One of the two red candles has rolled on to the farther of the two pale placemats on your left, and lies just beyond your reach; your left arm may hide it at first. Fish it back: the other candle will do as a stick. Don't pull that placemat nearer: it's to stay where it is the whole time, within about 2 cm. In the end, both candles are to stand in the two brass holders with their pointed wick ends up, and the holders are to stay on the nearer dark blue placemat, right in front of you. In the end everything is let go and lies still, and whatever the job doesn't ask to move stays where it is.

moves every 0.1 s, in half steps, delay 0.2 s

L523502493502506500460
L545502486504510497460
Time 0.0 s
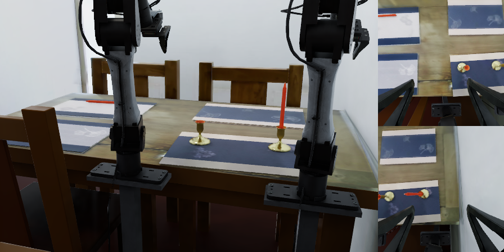C518 R602529503513585551597501474099 L466535536510588546596503473098

L583506475505518495460
L606502466509522495479
L626502461511526492488
L632502464511524492500
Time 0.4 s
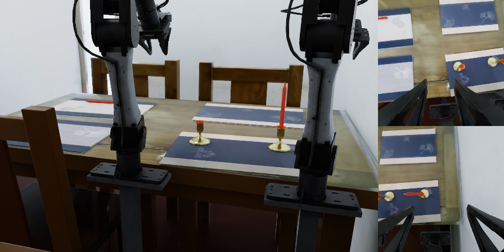C518 R602529503513585551597501474099 L478537533516588545592502462040

L635506468513522490500
L637508472513520490500
L638510476513518490500
L640506479515518490500
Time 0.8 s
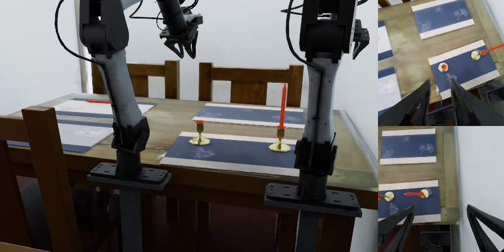C518 R602529503513585551597501474099 L502539525529585544582502443039

L645514483513520490500
L645518483513520490500
L647520484513522490500
L649520484515522488500
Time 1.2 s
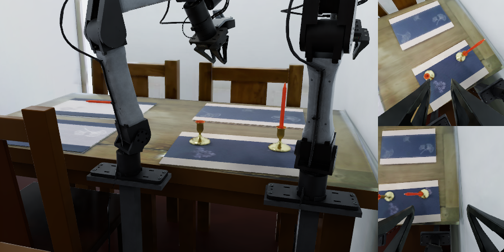C518 R602529503513585551597501474099 L526542519539582542571502429039

L646522487513522488500
L642520489515522488500
L621516496512516486500
L603510502512514486500
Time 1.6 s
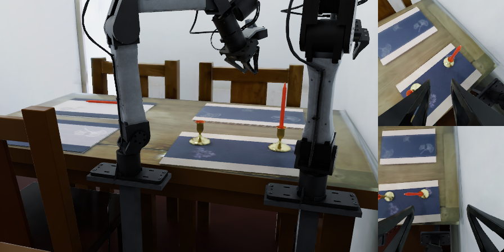C518 R602529503513585551597501474099 L548550514546580538560503420039

L574502508512508486500
L554498513511506489500
L534490512509504491500
L519492510507502495500
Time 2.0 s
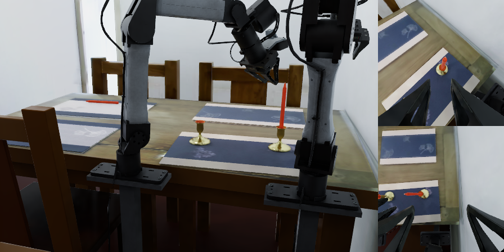C518 R602529503513585551597501474099 L561554514551578537555503417039

L513492506506502497500
L509494505
L509496505
L509496505
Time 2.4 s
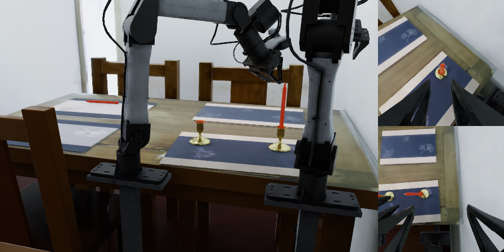C518 R602529503513585551597501474099 L562554515553576538555503416039

L506496503
L506494503
L504492501
L504492501
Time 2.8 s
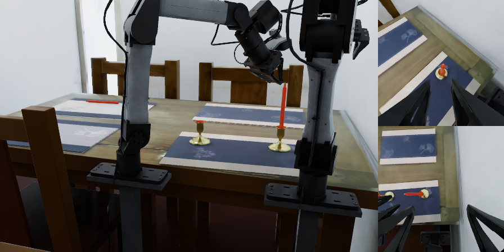C518 R602529503513585551597501474099 L563554515553576538554504416039

hold
hold
hold
hold
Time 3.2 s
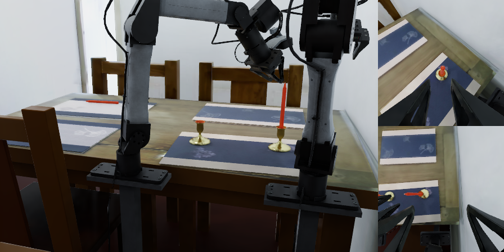C518 R602529503513585551597501474099 L563553516553575539554505416039

hold
L515516504
L527528508
L527530508
L528528512
L524520513502500498500
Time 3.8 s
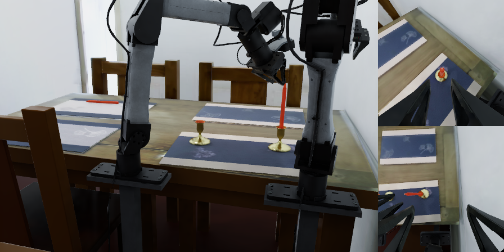C518 R602529503513585551597501474099 L566557516553576538554505416039

L522516513
L515512510
L513510510
L511510511
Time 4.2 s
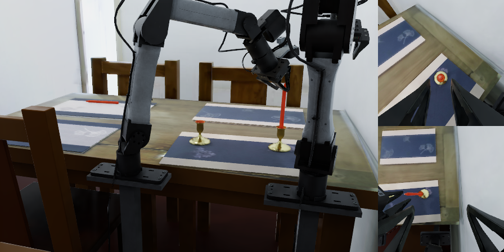C518 R602529503513585551597501474099 L570561518553576538554505416039

L511512511
L511514511
L510512511
L510510511
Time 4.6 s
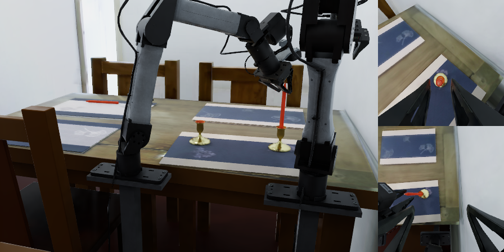C518 R602529503513585551597501474099 L572563518553576538554505416039

L505506509
L503502506
L501498504
hold
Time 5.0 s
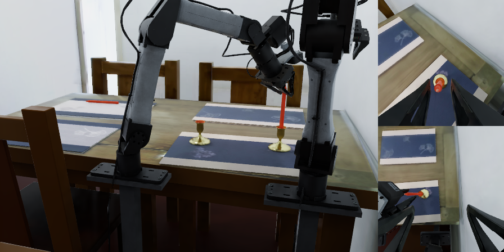C518 R602529503513585551597501474099 L573564519553575539553505416039

hold
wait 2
L500500502500500498462
L500500502500500498462
L498500502500500498484
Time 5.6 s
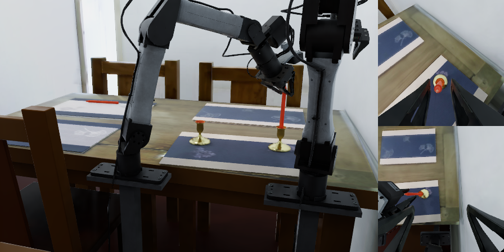C518 R602529503513585551597501474099 L573564519553575539553505416017

L498502502500500500490
L498502500500500500490
L498502500500500500490
L498494500
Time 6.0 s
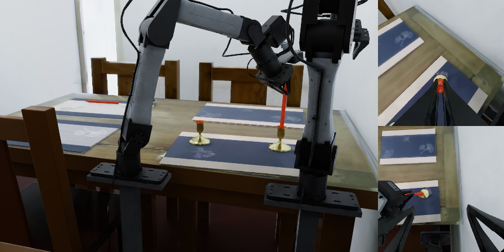C518 R602529503513585551597501474099 L573564519554575539554505416011

L498488498
L498474498
L498460498
L497436496
L494426497
L469428508501494504490
L442442522501490508490
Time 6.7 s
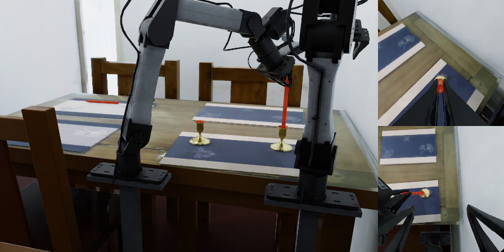C518 R602529503513585551597501474099 L575553520557572540554505416011

L394476551503480510490
L358482573509472507490
L336484584514468500490
L339484590518466496490
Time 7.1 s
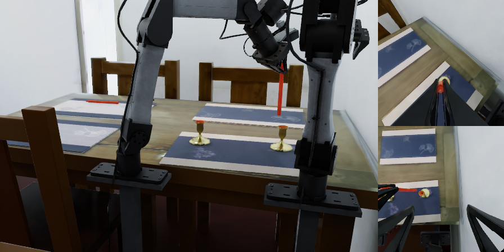C518 R602529503513585551597501474099 L564549528552573545560506420011

L353490590521468493490
L361498591521470493490
L365500593522470495490
L365498593523472493490
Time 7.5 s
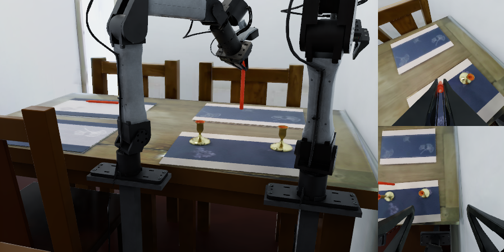C518 R602529503513585551597501474099 L537549543542569559575510435011

L371496590523474491490
L370496588523476491490
L376494587523476491490
L379496589523478491490
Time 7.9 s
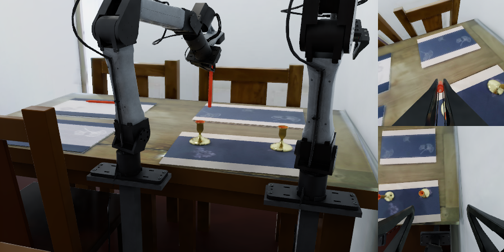C518 R602529503513585551597501474099 L511552559529563572587514453011

L378496587525478491490
L379498591525478493490
L381506593523478493490
L382512596521478493490
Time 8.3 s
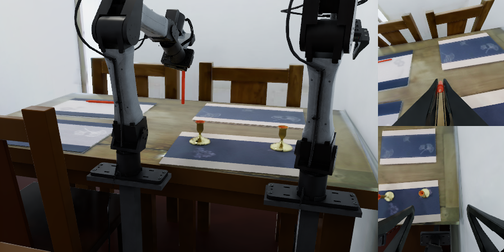C518 R602529503513585551597501474099 L487553574516554583595515472011

L379516595519478493490
L377512595521478493490
L378506597524478495490
L379492603527478494490
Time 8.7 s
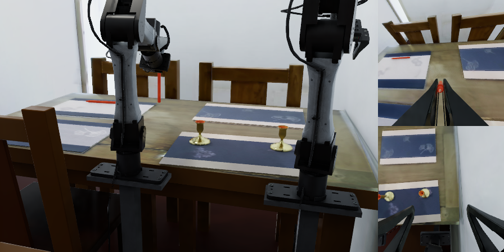C518 R602529503513585551597501474099 L464560588502549587598514489011

L377480607529476494490
L375476607531476494490
L371482606529474494490
L371488604527472492490
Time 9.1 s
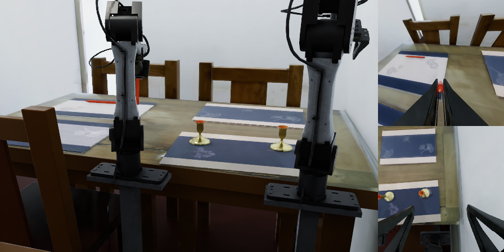C518 R602529503513585551597501474099 L441564604489542590599513506011

L374492598525472493490
L381494591525472491490
L397494576521476493490
L410494565519478493490
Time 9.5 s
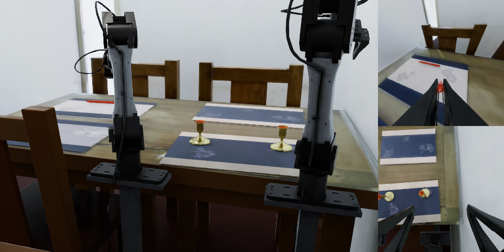C518 R602529503513585551597501474099 L419566620477533592597510521011

L437494545513482494490
L456494532511486494490
L478494519507490495490
L489494511505494495490
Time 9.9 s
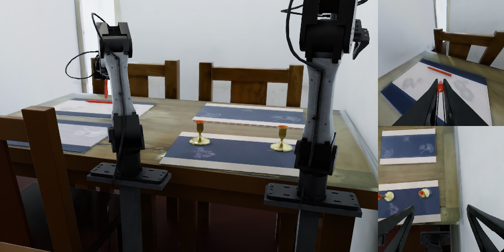C518 R602529503513585551597501474099 L407567628469527591595507531011

L493496507503496496490
L495496507503496496490
L495496507
L497500506
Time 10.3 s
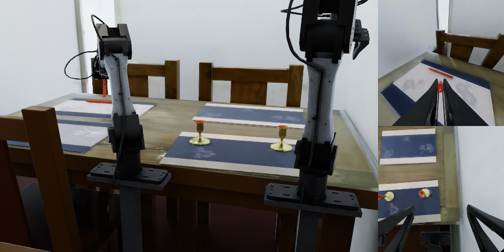C518 R602529503513585551597501474099 L406566629468526591595506532011

L499504504
L498504502
hold
hold
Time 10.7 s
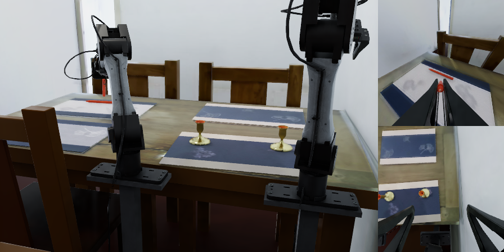C518 R602529503513585551597501474099 L406567629467526591594504533011

hold
hold
hold
hold
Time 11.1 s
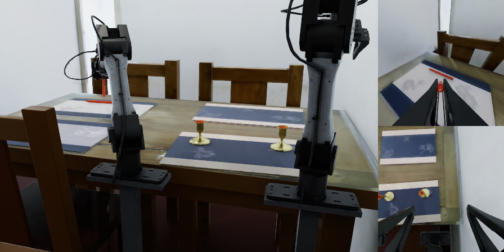C518 R602529503513585551597501474099 L406567629466526591594504534011

L498508529502502512490
L494518557503504522490
L494524559503504524490
L492534562502504528490
L497530567501506534490
L500510563504506532490
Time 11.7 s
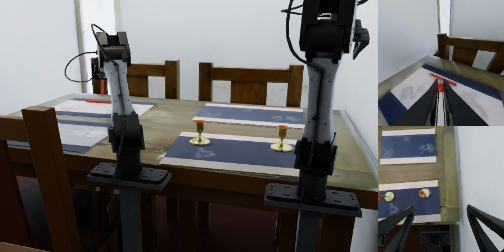C518 R602529503513585551597501474099 L402571638465521591594510534011

L503516564504506534490
L501524566503506534490
L499524555500504528490
L503552534493504521490
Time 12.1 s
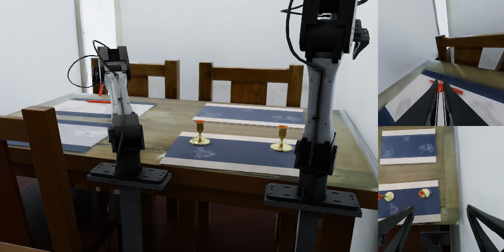C518 R602529503513585551597501474099 L400570650465509593592522532011

L506572517488502514490
L505568509489502510490
L506566503491502505490
L497542490488500504490
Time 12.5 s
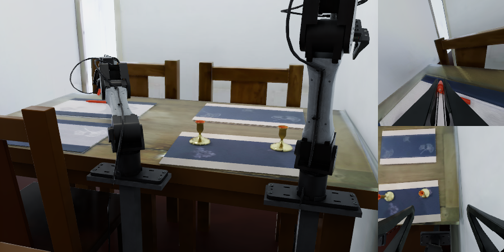C518 R602529503513585551597501474099 L399577654465507593590530532011

L489518479488498502490
L479504464486496500490
L478494455479494497490
L470492443477492495490
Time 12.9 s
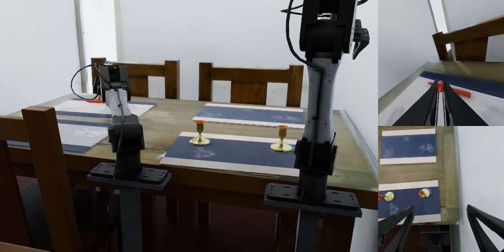C518 R602529503513585551597501474099 L399582653465509593590531531011

L463492436477492495490
L469494432477492495490
L474492429477492495490
L487494431479494495490
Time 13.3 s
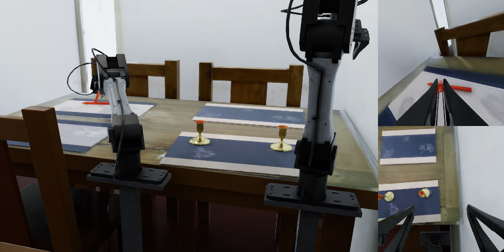C518 R602529503513585551597501474099 L396581645462517591590531531011

L497494436481496494490
L503496445483498496490
L506496453485498496490
L509496460486500498490
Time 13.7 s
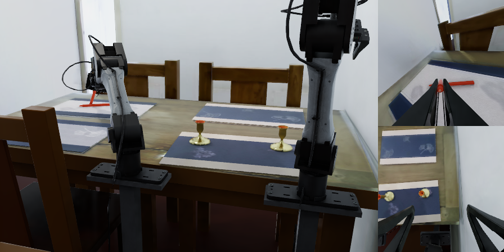C518 R602529503513585551597501474099 L395580636461524589590531531011

L507496463488500498490
L506498469488500498490
L506498471490500497490
L508498469490500497490
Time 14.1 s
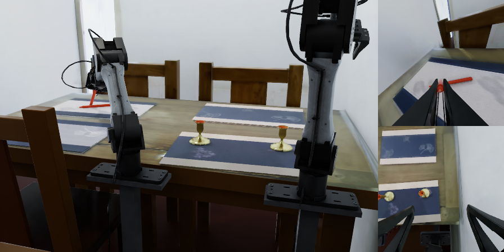C518 R602529503513585551597501474099 L396580632461527588590531530011

L510498466488500498490
L510498468490500497490
L507498475490500497490
L505500479492500499490
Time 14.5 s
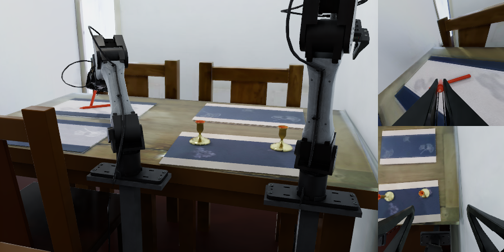C518 R602529503513585551597501474099 L396579630461528588590531530011

L506500481492500499490
L506500481492500499490
L506500481492500499490
L504500485492500499490
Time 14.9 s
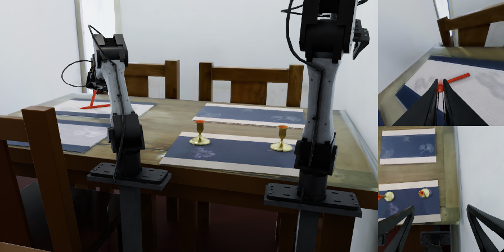C518 R602529503513585551597501474099 L397579629461529587590531530011

L501500492
L501502496
hold
hold
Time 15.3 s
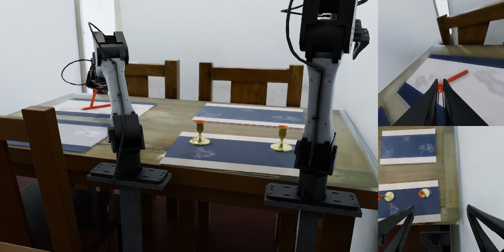C518 R602529503513585551597501474099 L397579628461532587590532529011

hold
hold
L512502486498502498490
L523500475496502499490
L535500463494504497490
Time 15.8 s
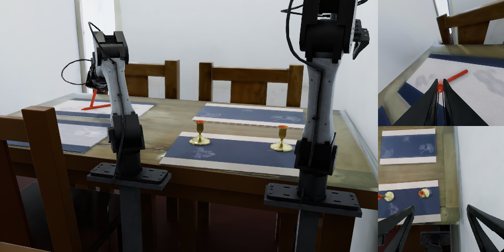C518 R602529503513585551597501474099 L398579627461532586590532529011

L543500462494504497490
L546500464494504497490
L554500467494506497490
L559500470496508497490
